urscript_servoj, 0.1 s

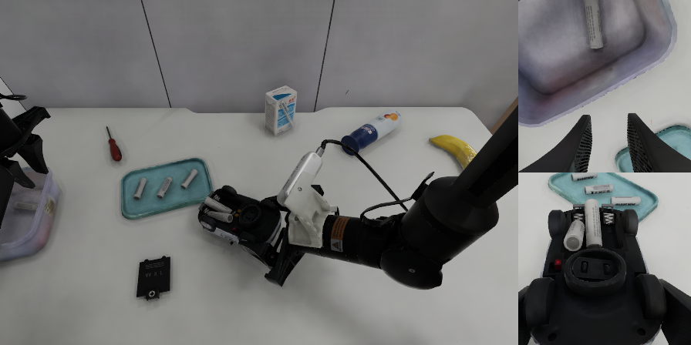R joints 39 113 -22 -18 -59 -8, 243 -24 68, 45 75 -49, 87 -48 8, 80. L joints 10 100 -65 -1 57 -66, 321 360 107, 0 -1 -100, 97 -23 1, 26. Camera 3 -15 465, 66 -2 -75, -2 -100 1
servoj([0.6745, 1.9777, -0.3774, -0.3075, -1.0239, -0.1331]) # right
rq_move(51) # right
servoj([0.1793, 1.7517, -1.1337, -0.0128, 0.9867, -1.1569]) # left
rq_move(190) # left

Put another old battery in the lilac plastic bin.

rq_move(157) # right
servoj([-0.0431, 1.7074, -1.0994, -0.0383, 1.0312, -1.3151]) # left
rq_move(188) # left
